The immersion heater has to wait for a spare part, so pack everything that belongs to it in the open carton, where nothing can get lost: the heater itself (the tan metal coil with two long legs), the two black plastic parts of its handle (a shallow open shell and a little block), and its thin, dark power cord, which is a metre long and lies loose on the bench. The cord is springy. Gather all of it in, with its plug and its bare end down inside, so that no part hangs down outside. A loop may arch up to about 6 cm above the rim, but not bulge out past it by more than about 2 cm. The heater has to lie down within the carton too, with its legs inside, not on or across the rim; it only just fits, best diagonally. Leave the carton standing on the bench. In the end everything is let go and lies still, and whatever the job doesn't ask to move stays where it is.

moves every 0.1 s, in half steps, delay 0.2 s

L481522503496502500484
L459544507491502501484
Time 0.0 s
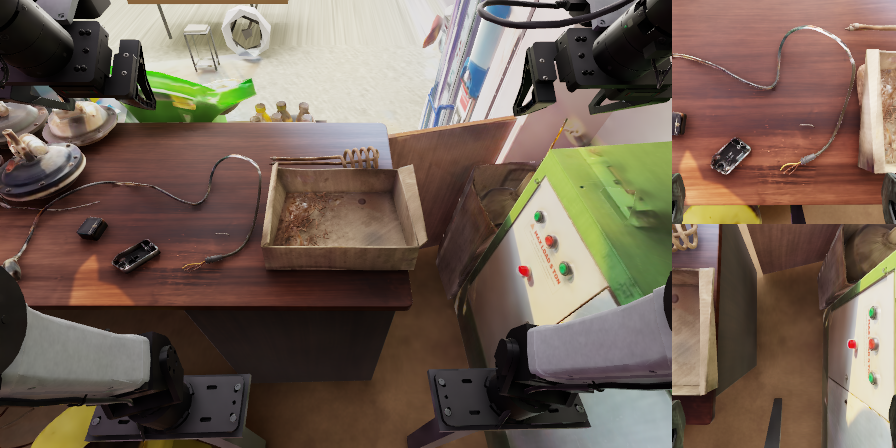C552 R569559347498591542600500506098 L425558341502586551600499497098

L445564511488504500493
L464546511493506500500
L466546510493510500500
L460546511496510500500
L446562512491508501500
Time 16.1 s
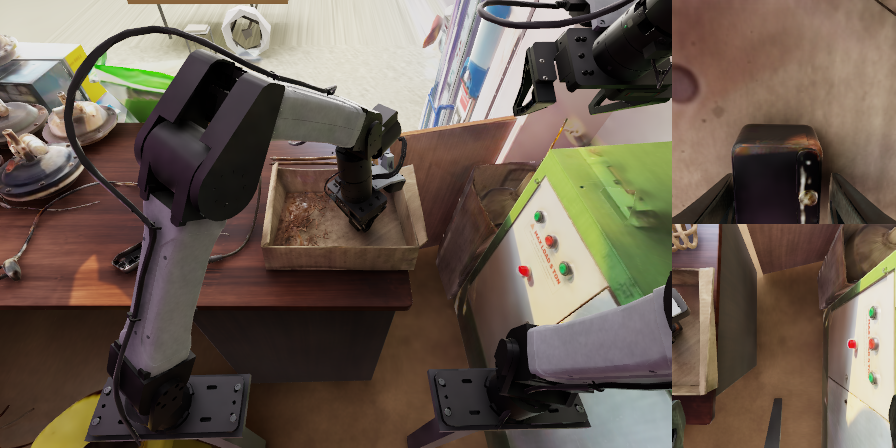C552 R569559347498591542600500506098 L508634357512599505559497419046

L475354520516498488536
L447382514514496489537
L424422507511496491517
L408452501507496493500
L405474489503498498500
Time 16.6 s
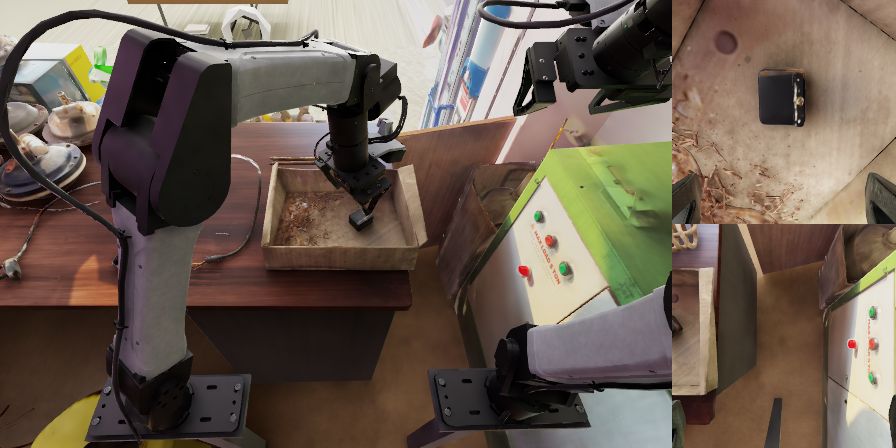C552 R569559347498591542600500506098 L504613356513599507560498420082

L410480488503498498500
L412478491506498494500
L410476493506498494500
L439476496507500493500
L442480494506502494500
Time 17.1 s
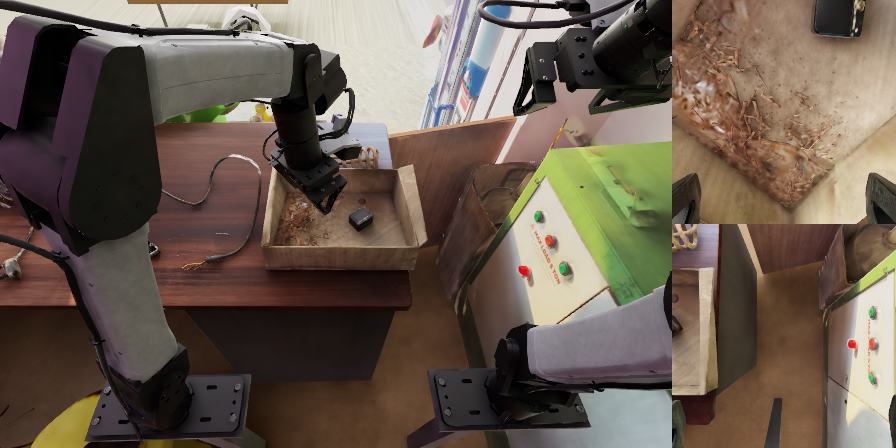C552 R569559347498591542600500506098 L484610353511599507563498423082

L435484491506502494500
L418484490506500494500
L440480495507500493500
L445480495507502493500
L437484490505502492500
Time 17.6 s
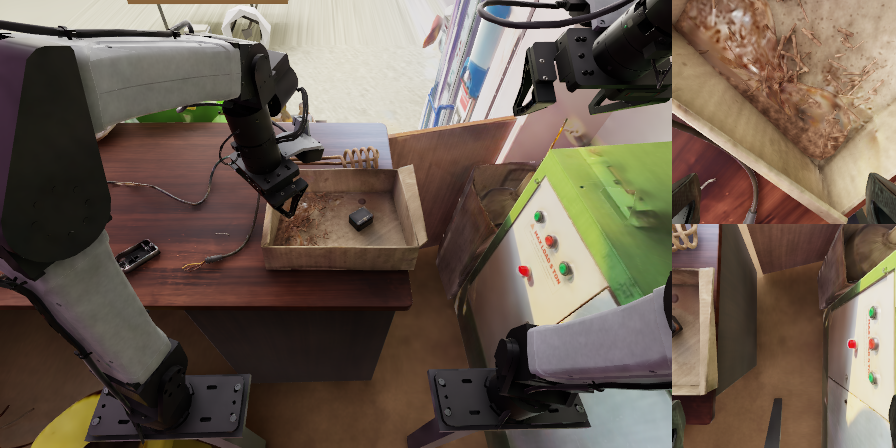C552 R569559347498591542600500506098 L469610350510599507565499424082

L420486489505500492500
L443484491506502494500
L446484489506504494500
L438488484503502493500
L420488482503500493500
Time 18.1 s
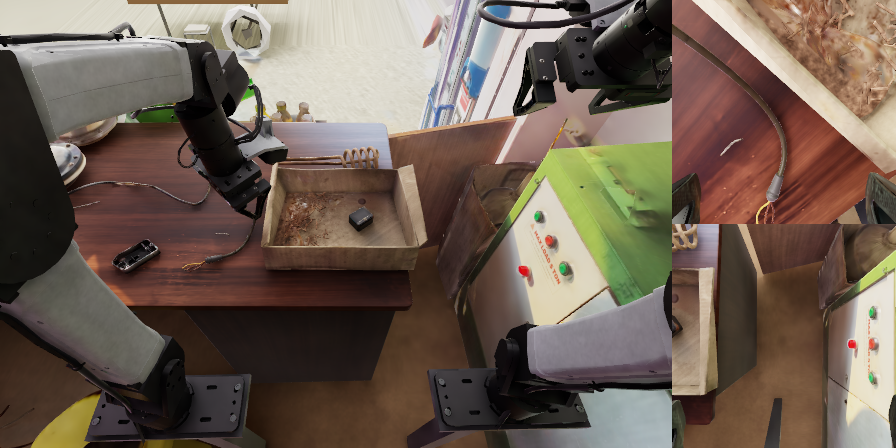C552 R569559347498591542600500506098 L455609348510599509567500426082

L445488487504502495500
L447490486506504494500
L439494482505504492500
L421498479503502493500
L448494485504506495500
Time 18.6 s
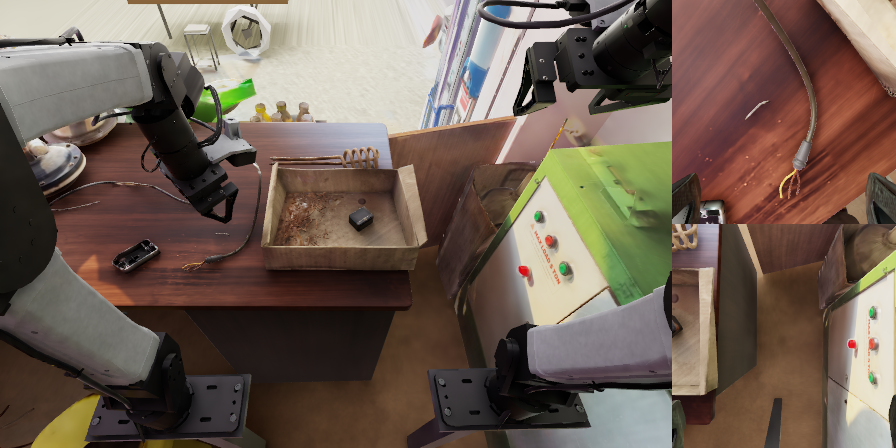C552 R569559347498591542600500506098 L441609346510599509569500427082

L451498486506508494500
L441502485506506494500
L423506480506504494500
L448502488507506496500
L450506491507508496500
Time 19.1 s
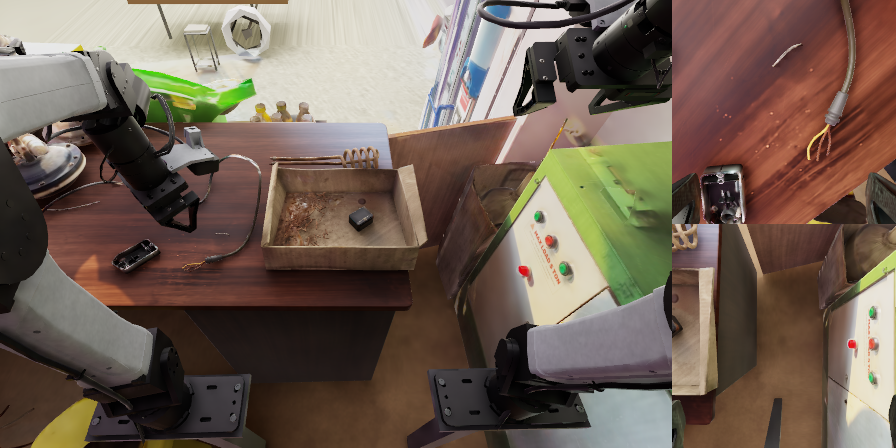C552 R569559347498591542600500506098 L427611342510599508570499429082

L443512491506508494500
L430518490506506494500
L450518491505506492500
L460516492505508492500
L465514493506506494500
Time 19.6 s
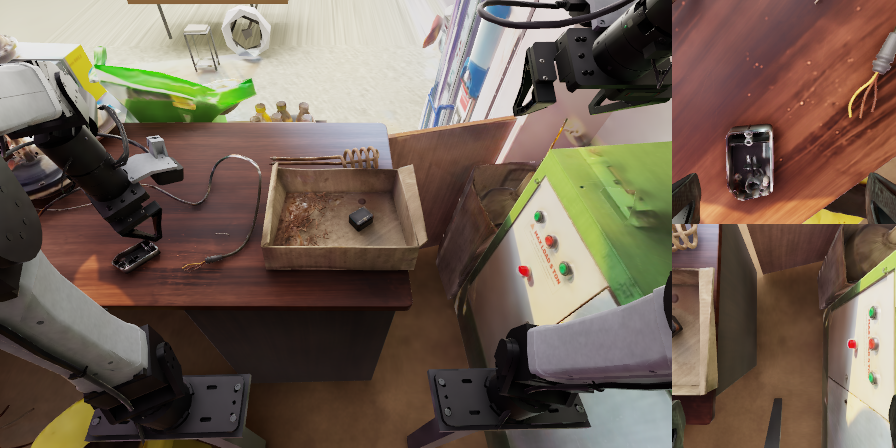C552 R569559347498591542600500506098 L413614340509599509570500429082

L464514495506504494500
L471512495504504495500
L477510498503504493500
L481506500506504494500
L481504503506502494500
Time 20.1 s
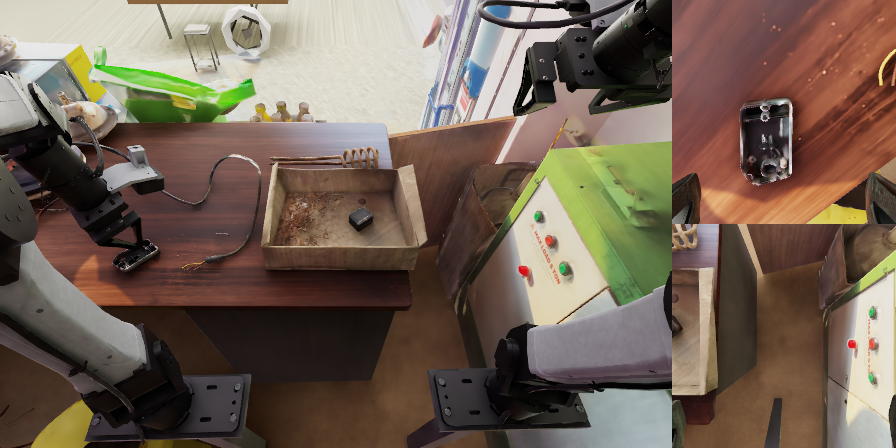C552 R569559347498591542600500506098 L406616338510599508569499428082

L480500506507502496500
L480502506507502496500
L478498507508500495500
L482496509510500496500
L489494512510500496500
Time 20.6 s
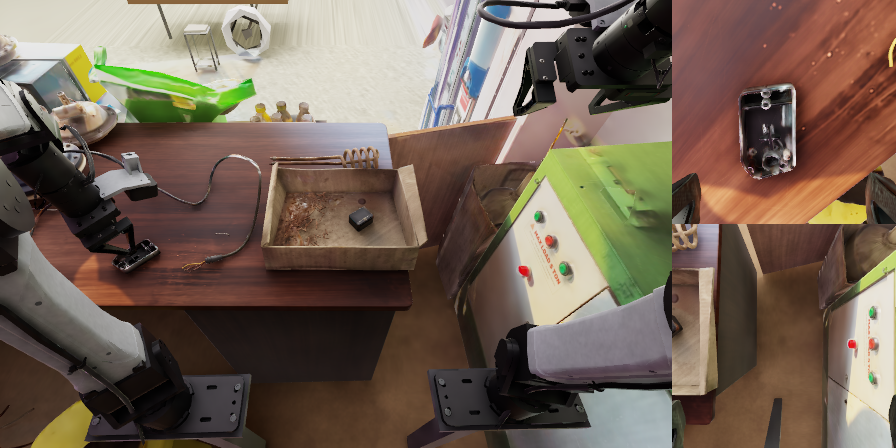C552 R569559347498591542600500506098 L403619336511599507568497427082

L492492514510500496500
L494492513510500496500
L492492514508500497500
L493492511508500497500
L493492511508500497500
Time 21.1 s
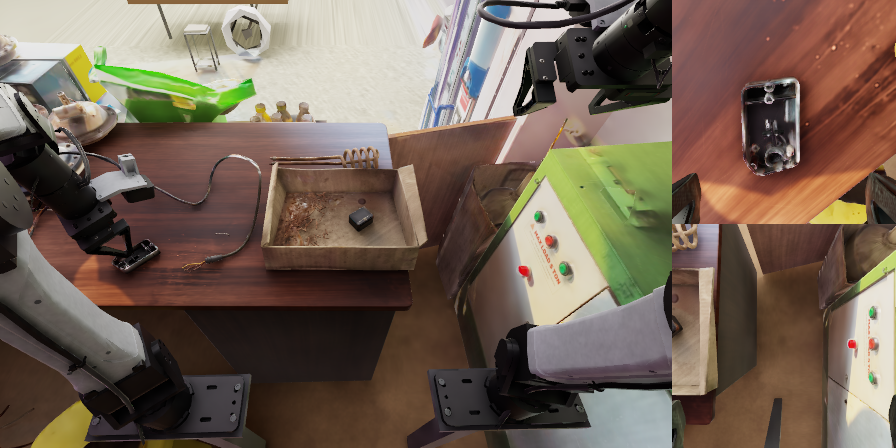C552 R569559347498591542600500506098 L402619336512599507568497427082

L495492510506500499500
L496492509
L498496504
hold
hold
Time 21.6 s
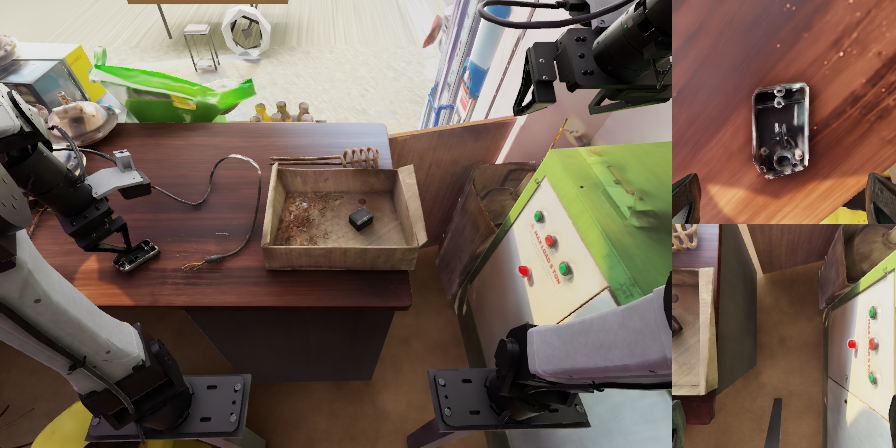C552 R569559347498591542600500506098 L401618337513599511568499426082

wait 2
L499530498
L497554499
L504572491495500496500
L514560477490500492500
L515550479493500493500
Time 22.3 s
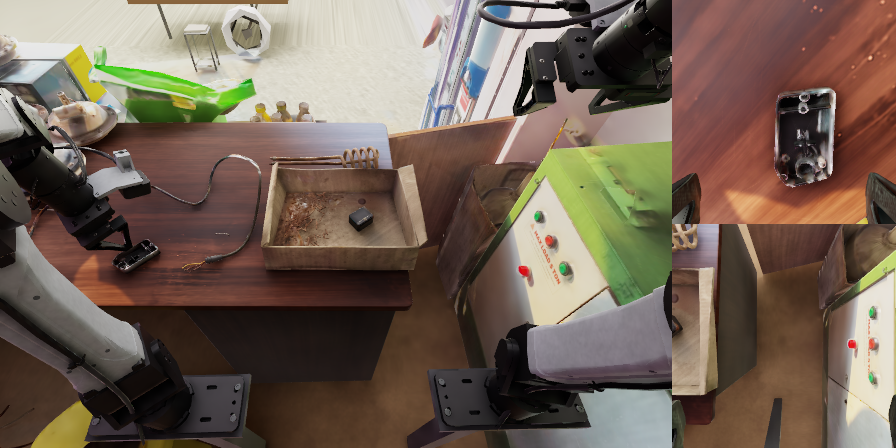C552 R569559347498591542600500506098 L399621340511598514568503427082

L512544485
L513546483495500496500
L514542482492500495500
L514536482492500495500
L513532483495500496500
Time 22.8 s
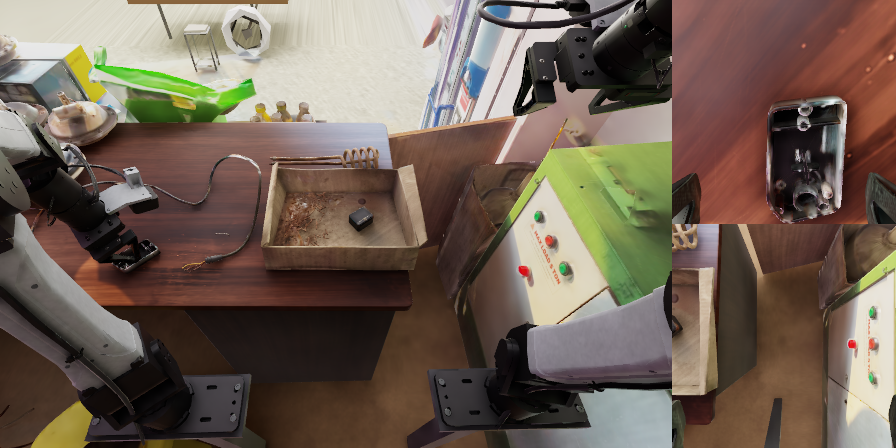C552 R569559347498591542600500506098 L399630340512598513568502427082

L514532482495500496500
L514532482493500497500
L514532482493500497500
L514528482493500497500
L514520482492500495500
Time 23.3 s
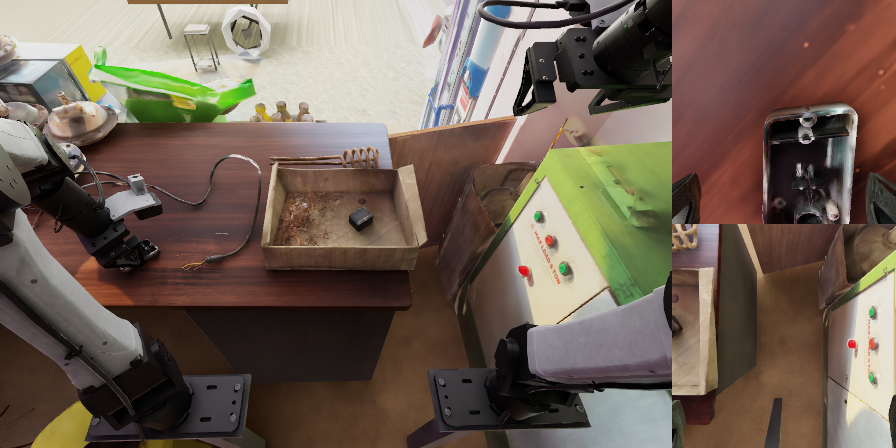C552 R569559347498591542600500506098 L399634340512598513568502427082

L513516483493500497500
L513514483495500496500
L513512483
L513512483495500496500
L509510487
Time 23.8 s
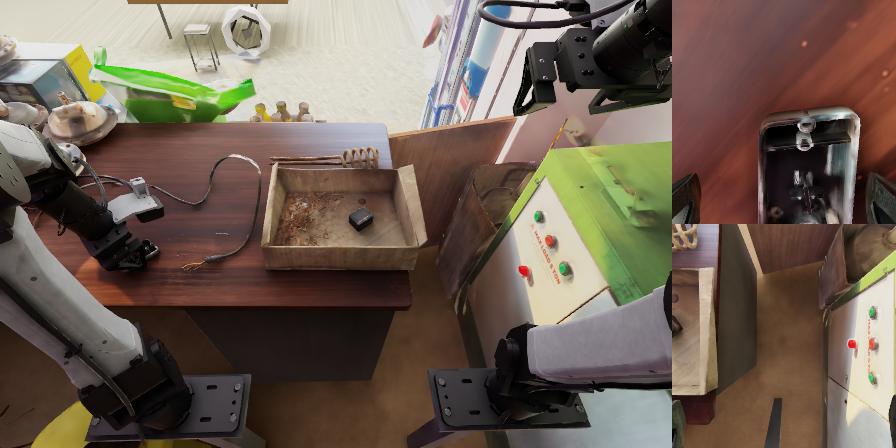C552 R569559347498591542600500506098 L399635339512598512568501427082

L505506492
L504504495
L502502496
hold
hold
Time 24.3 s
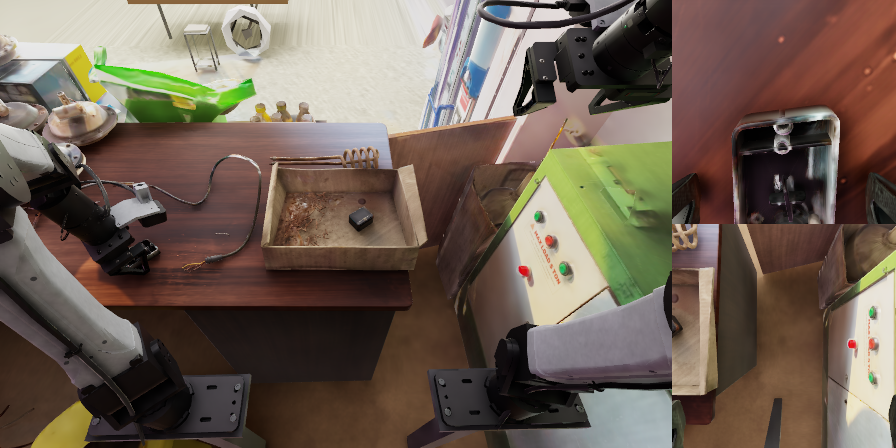C552 R569559347498591542600500506098 L400637338514598511568498427082

hold
L500500500500500500460
L500500500500500500460
L500500500500500500460
L500500500500500500460
L500500500500500500460
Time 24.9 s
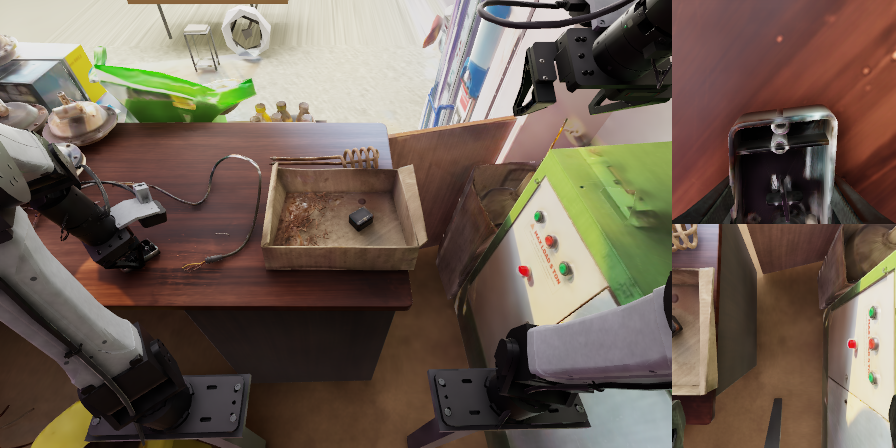C552 R569559347498591542600500506098 L400637337514598511568498427043

L500500500500500500460
L500500500500500500460
L510454505
L521408508
L524370523505500504490
L517346550515500512490
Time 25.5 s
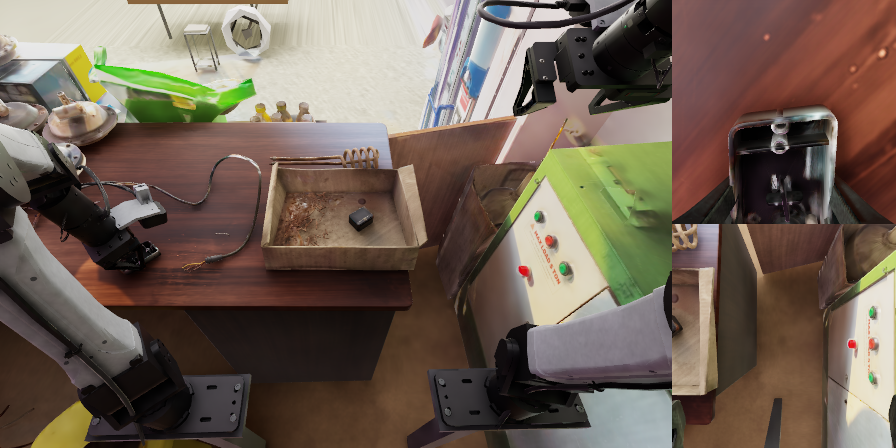C552 R569559347498591542600500506098 L402636335517598507568493427043

L536364553515504512490
L554386549513506509490
L566418546509510506490
L571436545509510506490
L566452541509510506490
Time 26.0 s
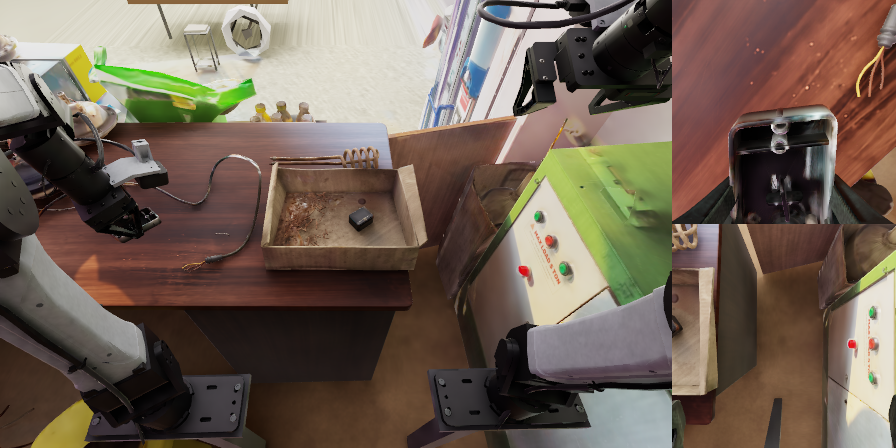C552 R569559347498591542600500506098 L411613340516598507564495423043

L569460539508510505490
L572464540508512505490
L580468542508512505490
L557474530508508505490
L557478530505506504490
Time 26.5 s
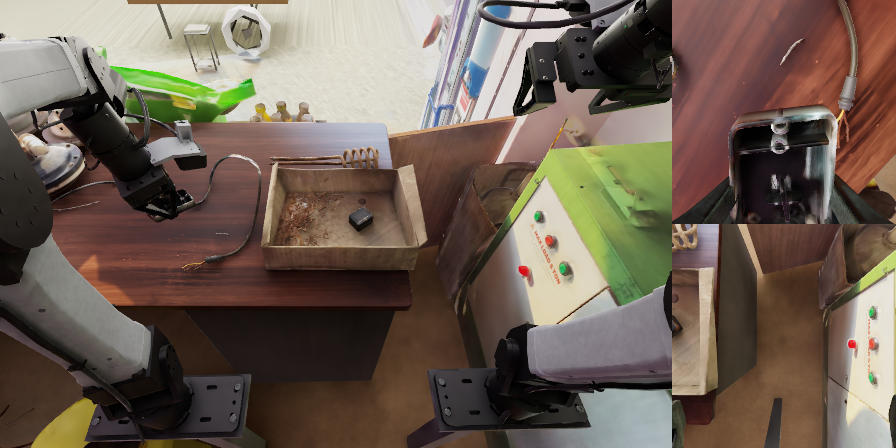C552 R569559347498591542600500506098 L427609347517598506555496416043

L563480536505508504490
L579482543505514504490
L556486533505508504490
L555486531505508504490
L563484536505510504490
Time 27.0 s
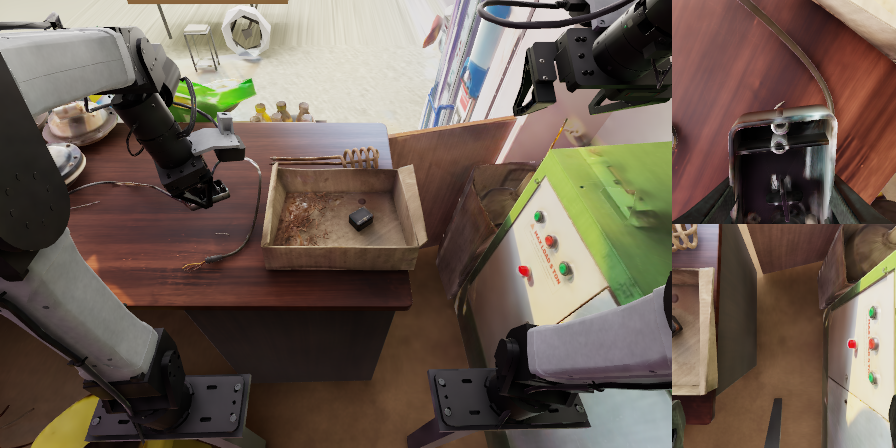C552 R569559347498591542600500506098 L441608351518598505546496411043

L581482543505514504490
L559484534505510504490
L559484534505510504490
L565484535505510504490
L584484539505514504490
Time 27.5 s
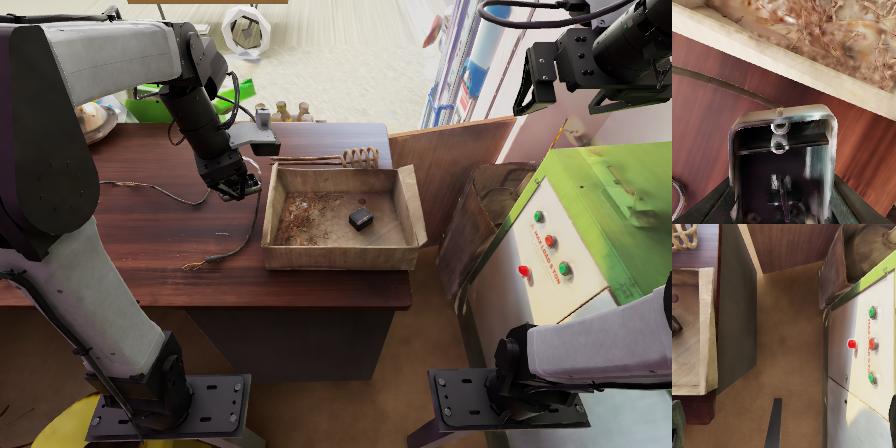C552 R569559347498591542600500506098 L454608357518598503537496407043

L562486527505510504490
L560488528505510504490
L565488532505512504490
L583490538505514504490
L559490527505510504490
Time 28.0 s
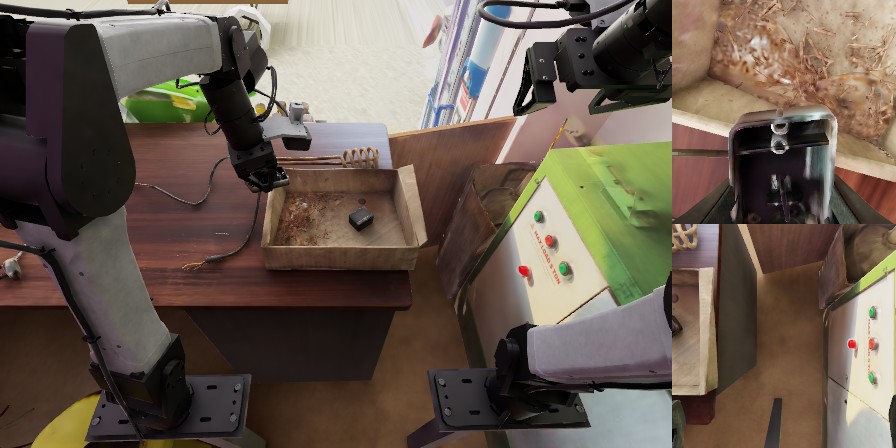C552 R569559347498591542600500506098 L468608362519598502528496404043

L554506525505506504490
L555520527505506504490
L560528524503506505490
L557544523505504504490
L548552524507502503490
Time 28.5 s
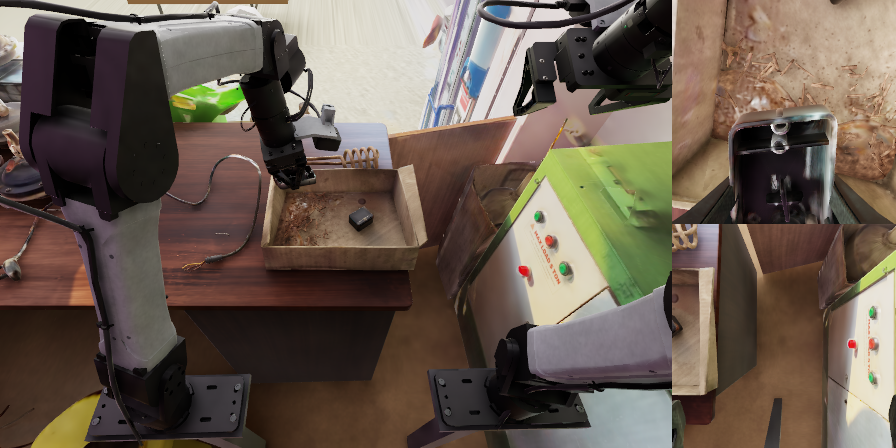C552 R569559347498591542600500506098 L480612366519598499520495402043

L541556519507500503490
L527550505501498506490
L517550497500498507490
L512544500501498506490
L509544499500498507490
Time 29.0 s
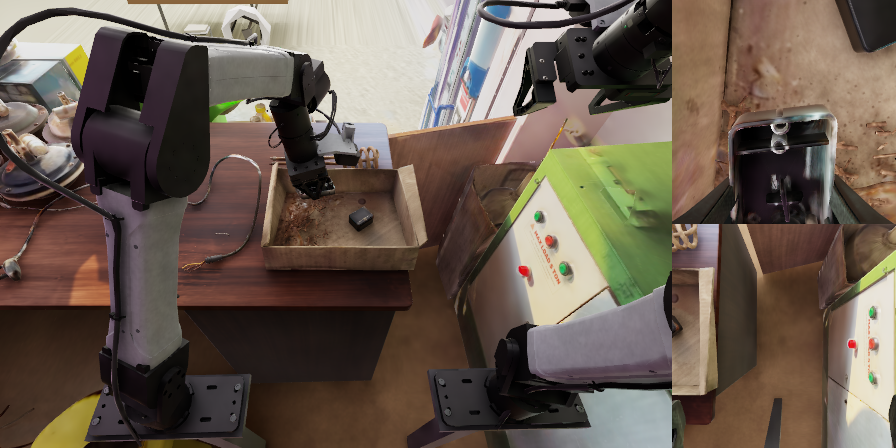C552 R569559347498591542600500506098 L488622370520598501518497402043

L508540497500500507490
L509534499500500507490
L508528497501500506490
L509524499501500506490
L508522497501500506490
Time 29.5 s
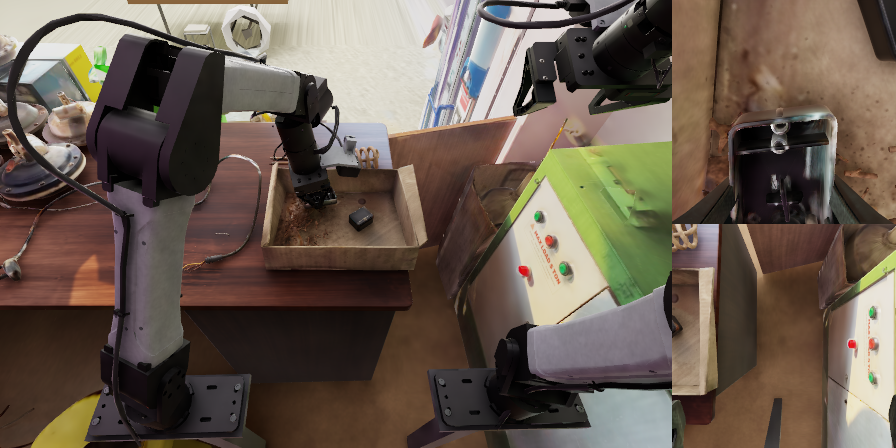C552 R569559347498591542600500506098 L489630371520598501519497402043

L508522497501500506490
L508524497501500506490
L508518497500500507490
L507514496500500507490
L506508499501500506490
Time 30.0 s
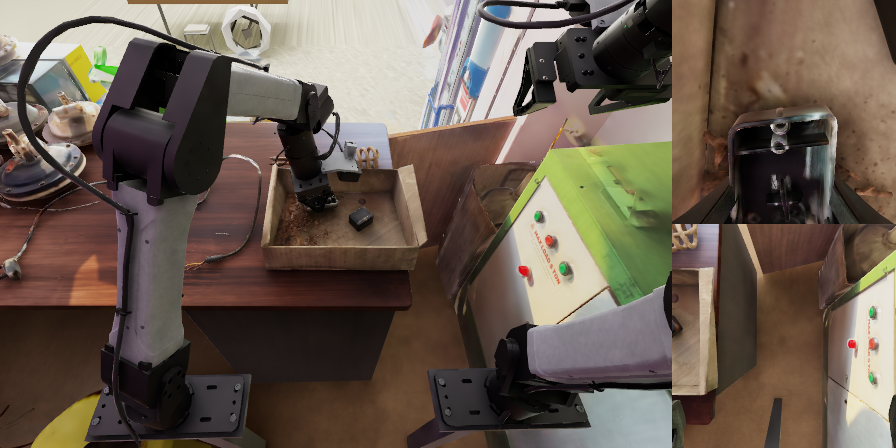C552 R569559347498591542600500506098 L489633371520598501519497402043

L506504499
L506504499
L506504499
L506504499
hold
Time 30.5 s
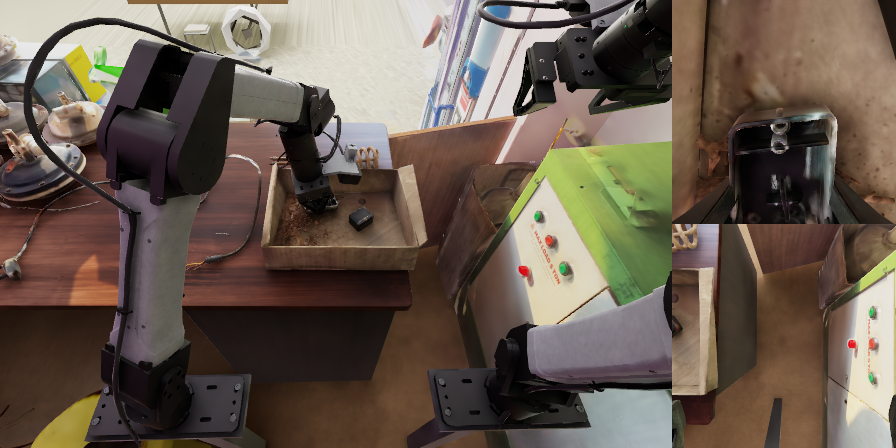C552 R569559347498591542600500506098 L490634371519598501519497402043

hold
hold
hold
hold
hold
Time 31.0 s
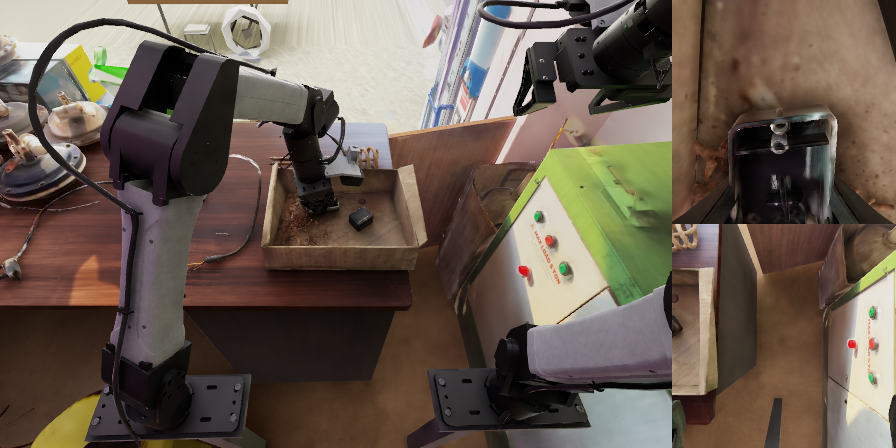C552 R569559347498591542600500506098 L490635370517599502519498402043

L500498500500500500514
L500498500500500500509
L500498500500500500507
hold
hold
hold
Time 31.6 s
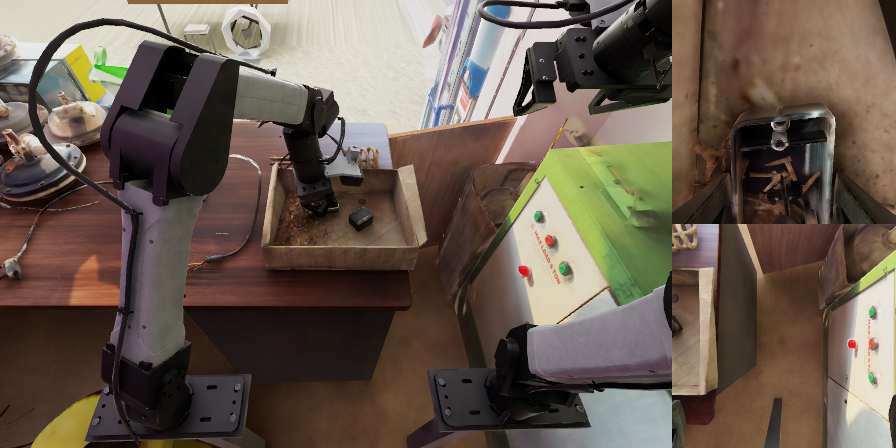C552 R569559347498591542600500506098 L490635370517599502519498402051

hold
R480506510502494499500 L499468498
R461510517503488501500 L498440497
R448516523503486501500 L499410503
R462516514500492500500 L506408517510500494500
R458518517500492500500 L504394521515500493500
R453520523502490499500 L496384517515498493500
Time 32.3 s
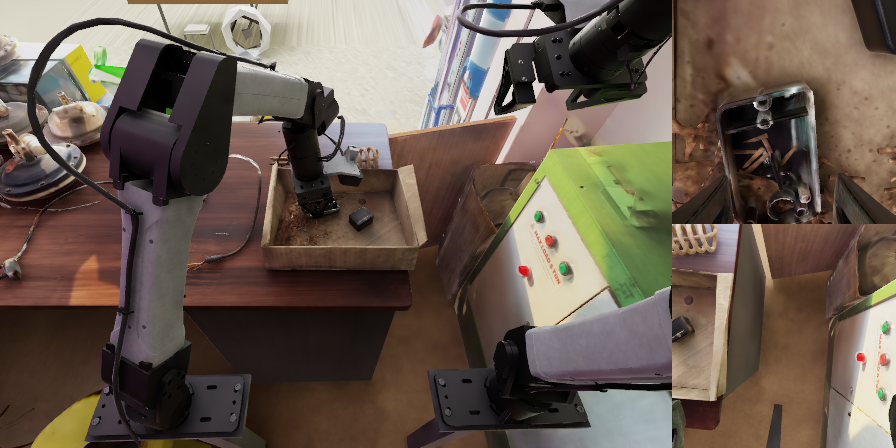C552 R563560349494590544599500514098 L489631368514599496519493402051

R447522524502488499500 L491380515516498495500
R441528523502488499460 L468386517518492496465
R435534524499486498460 L444400516519488500465
R445530518499490498462 L440420514517488501484
R451530516499492498480 L424440515517484504500
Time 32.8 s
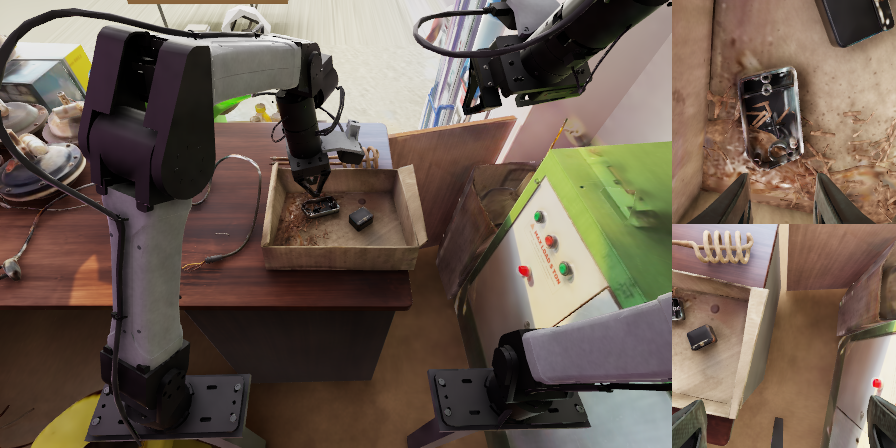C552 R550563354489588547597499525068 L488617367515599498520495402025

R452528514499492498491 L413458508516484507500
R446530515499490498500 L398470500513482509500
R462528512 L421474502513486506500
R464528511499496498500 L422474504513486506500
R458526512501494497500 L417476500514486508500
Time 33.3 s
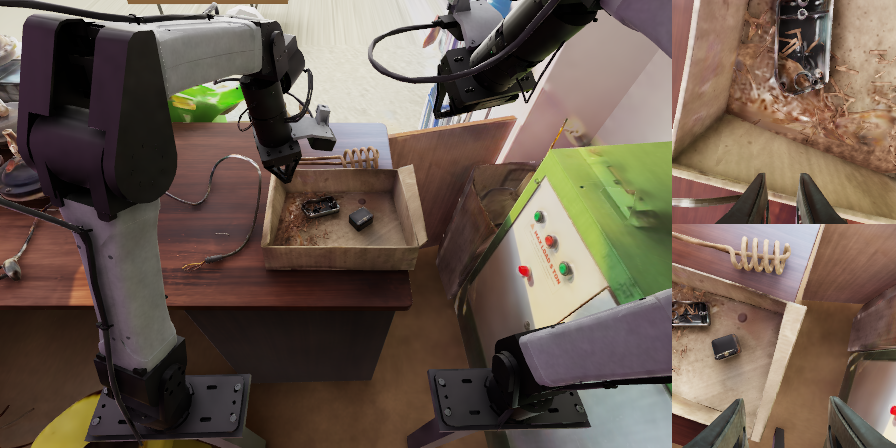C552 R538567357484587547594498535040 L473611368510599504531501405017

R447530514501492497500 L403476500515484509500
R461528510498494497500 L420474501514488508500
R462530512498494497500 L420474501513488509500
R456528513501494497500 L415478499513488509500
R446532515501490497500 L400478499514484510500
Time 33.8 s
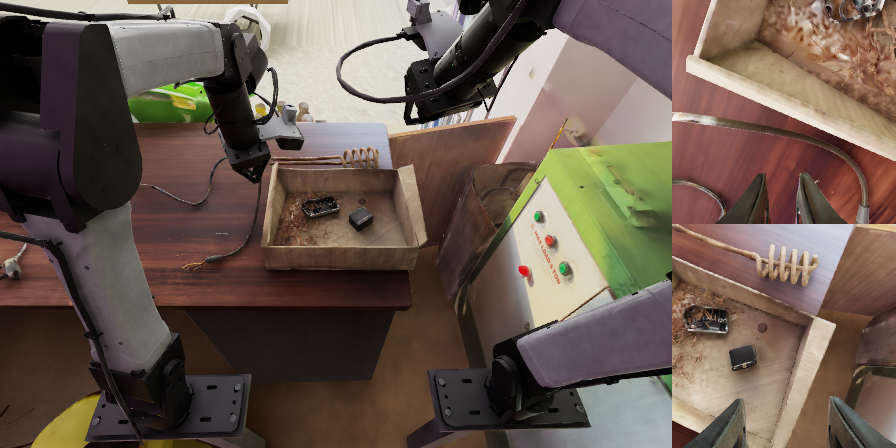C552 R528570359481586547591497542040 L458610367505599510540507409017

R461528510498494497500 L419476499513488509500
R461528510498494497500 L421476498513488509500
R456528513501492497500 L415478497514488510500
R445530513501490497500 L400480494514484510500
R460530508498494497500 L419478494511488510500
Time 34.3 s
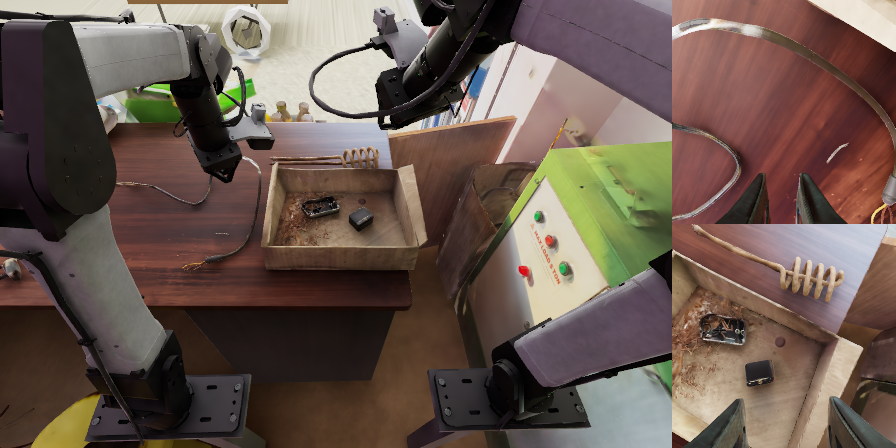C552 R518574362478585547587496549040 L444610367499599514548513413017

R461530510498494497500 L421478495511488510500
R455526514501492497500 L417478495514488510500
R444530516501490497500 L401478493515484512500
R458522512501492497500 L421478491512488511500
R457516515503492498500 L421478491510490512500
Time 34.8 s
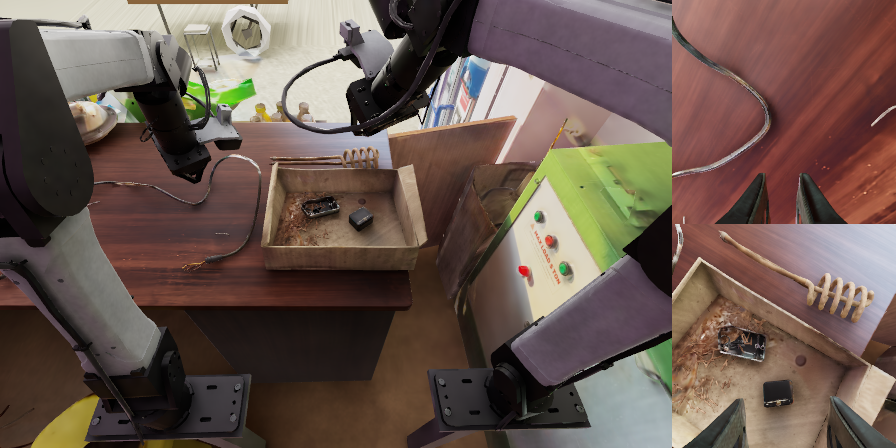C552 R507579364474585546583495556040 L428610367493598519556520420017

R451510519507490500500 L416480491510488512500
R440514521507488500500 L400478492510484512500
R454510517506490499500 L421478491509488511500
R452504518506488499500 L423480490509488511500
R446500522509488499500 L416482491510488512500
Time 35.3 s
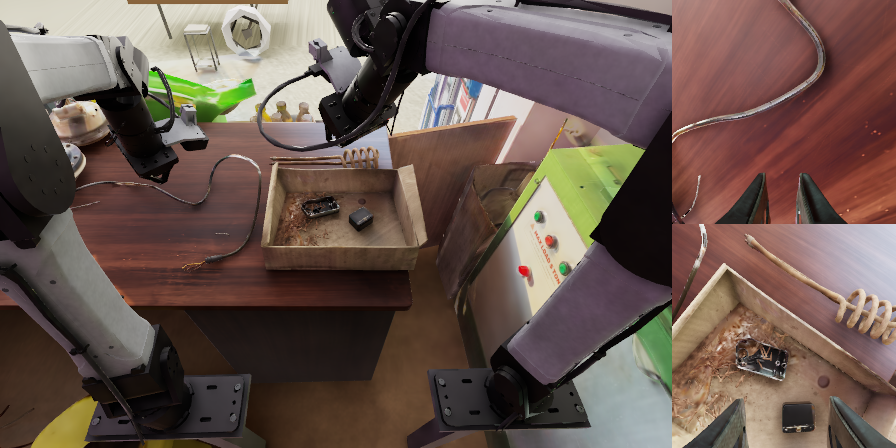C552 R498585365472585544579495561040 L412610366485596522563526427017

R435504524509484499500 L403484488510484512500
R451506519506488499500 L423486487506488510500
R452508521506488499500 L425494486506488510500
R443508526509488499500 L418500490506488510500
R431514529510486501500 L403506485505486511500
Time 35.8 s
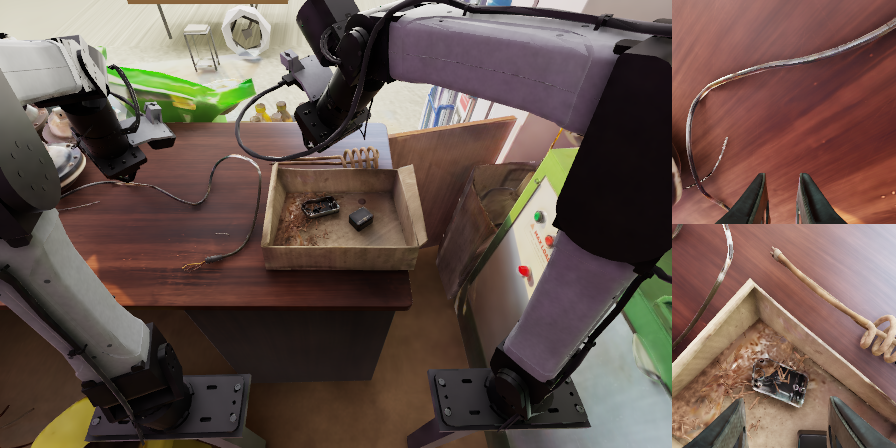C552 R488588367469585543574493567040 L397608366477594526568534435017

R447512521507488500500 L426510483501490509500
R450518522506488499500 L428516486501492509500
R441518530507488500500 L423518490504490510500
R428524536507486500500 L409526484501488509500
R445522525504490500500 L431524480499490506500
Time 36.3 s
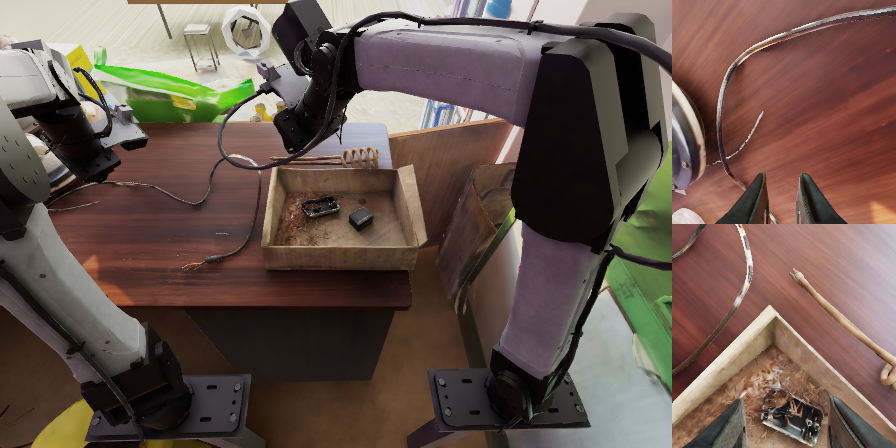C552 R478593371466584543569492571040 L382609366470591530570542443017

R446524527504490500500 L432524481500492507500
R438522532506488501500 L424524488503494508500
R429528537507488503500 L417532484501492509500
R442528527506490501500 L432530481499494506500
R450526522504490500500 L441520485500496504500
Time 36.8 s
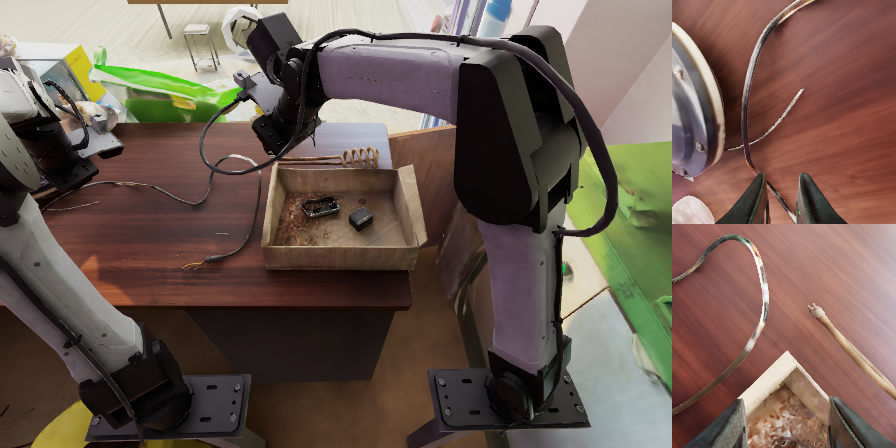C552 R467599377464583542565490575040 L368614365463588530572547449017

R453514523506490501500 L446512489501496506500
R453512523506490501500 L447510491503496505500
R460514518504492502500 L451508493503496505500
R464514513503492501500 L456500497503496505500
R469510510503492501500 L461496498503498505500
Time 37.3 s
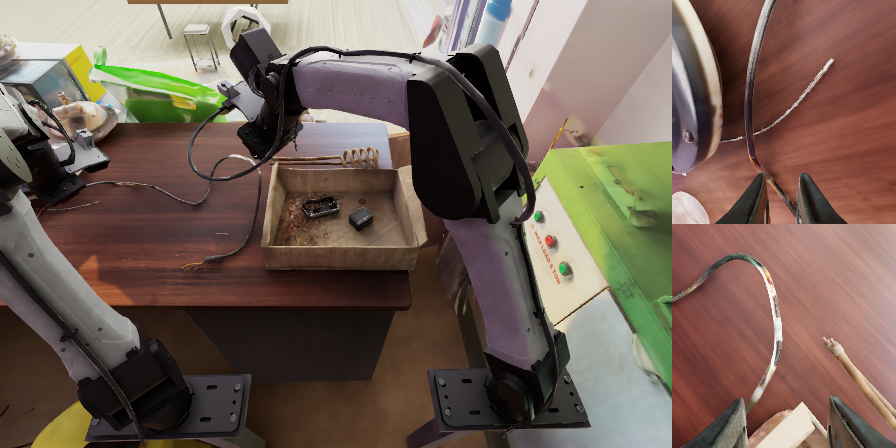C552 R459605381463583542562488578040 L359620363460587528573549452017

R470506509504494502500 L461490501506498506500
R472508508501494502500 L459486502507498507500
R472508508501494502500 L459486502506498506500
R472510508501494502500 L461490501506498506500
R478510502500494500500 L465488501506498506500
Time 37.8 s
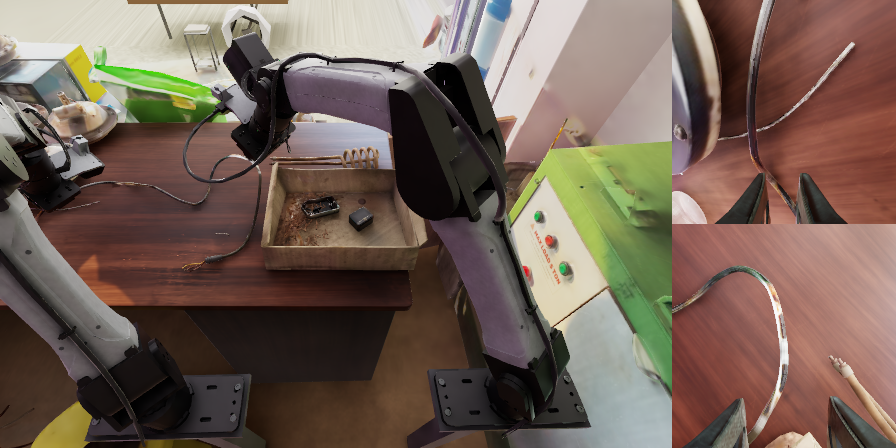C552 R455607383462582542561488578040 L355623362459587528573550453017

R481506500500494500500 L472484501505498504500
R485504498 L477484500
R486502500 L478484502
R487502499 L478482502
R487502499 L478482502
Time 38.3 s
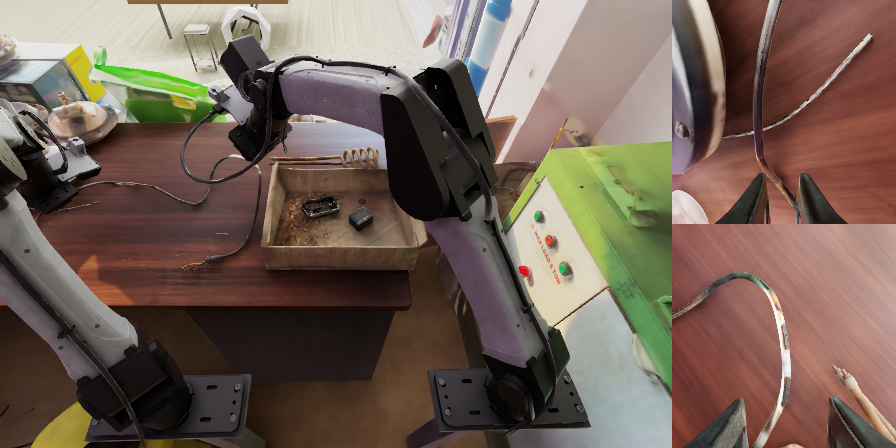C552 R454608384462582542560487579040 L353624362458586528573551454017

R489502497 L481484500
R492502498 L490492499
R496502498 L497496499
hold
hold
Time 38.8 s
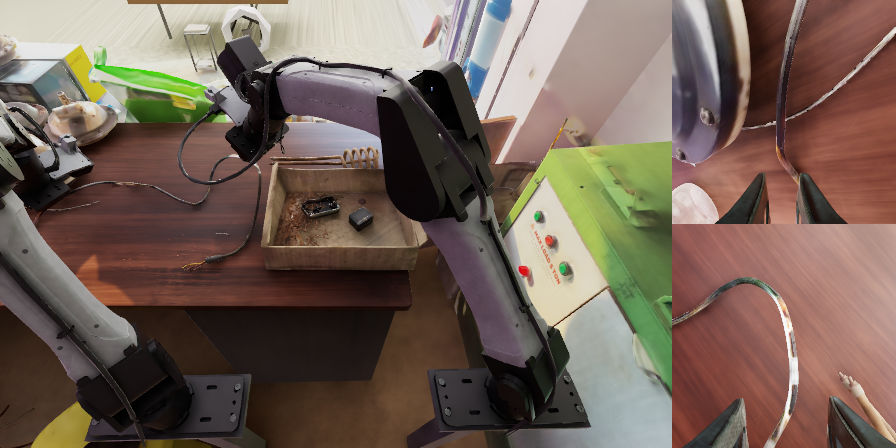C552 R452608384461582542559487580040 L350622362456585529572552455017

hold
R498516508496506500500 L491514508
R496532517491510501500 L483528515
R495544522488514500500 L477542519500502500500
R496548524487518501500 L478546518
R494538525490514504500 L483540518
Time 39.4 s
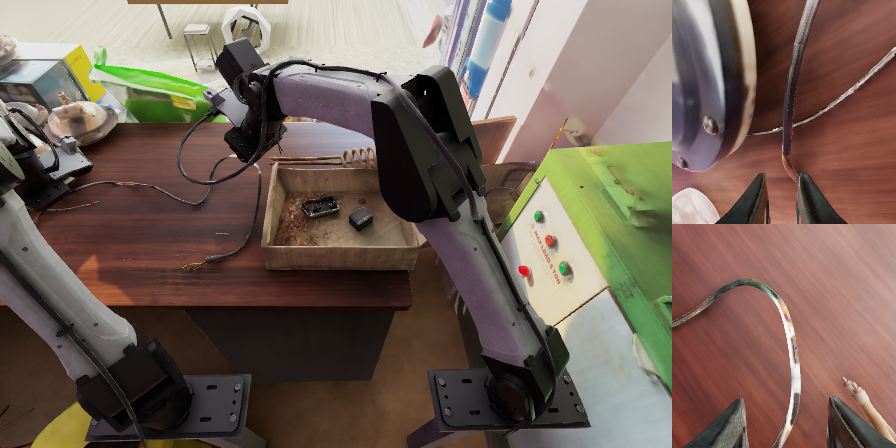C552 R451611385462583540559488580040 L348624364456585529572553455017

R493528523496512505500 L486530518
R496514517498508504500 L492518514
R497512518498508504500 L498514515
R497508518499506503500 L499512517
R500512514499506503500 L502514518
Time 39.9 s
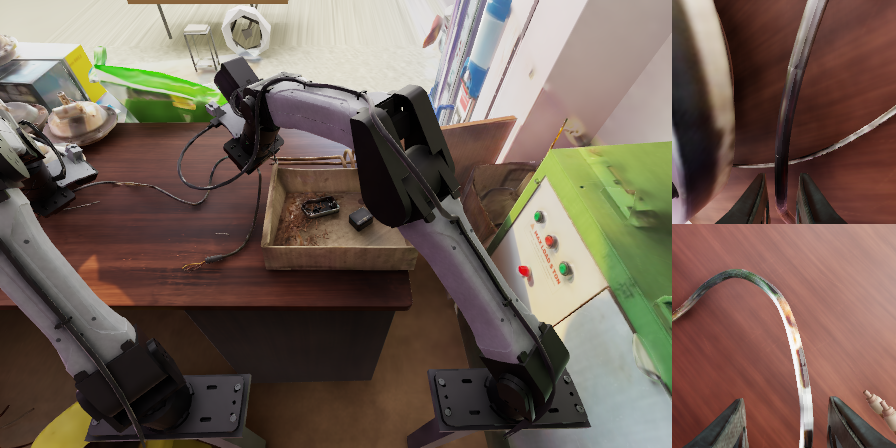C552 R448619388464585538562492578040 L345631366457585529572552454017

R503514512498506501500 L507514519
R501512513498506501500 L513512520
R500510514499506503500 L512508523
R503508512499506503500 L516506525
R504506510499506503500 L517506523
